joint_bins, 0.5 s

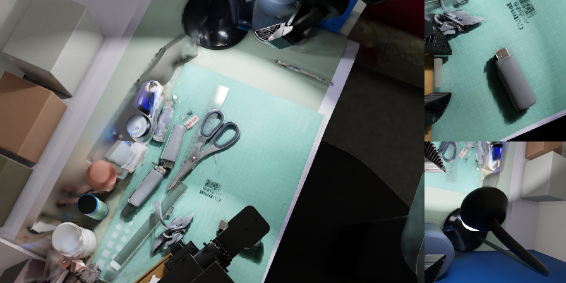R joints 36 -11 -7 -159 -15 82 -3, 272 -243 200, 57 4 -82, 12 -99 4, 105. L joints -1 46 -58 -114 -59 33 -68, 211 185 17, 2 0 -100, -90 44 -2, 53. Camera 197 142 878, 9 -21 -97, -91 -40 0

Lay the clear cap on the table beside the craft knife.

128 128 128 128 128 128 128 255 129 129 127 124 126 130 126 87
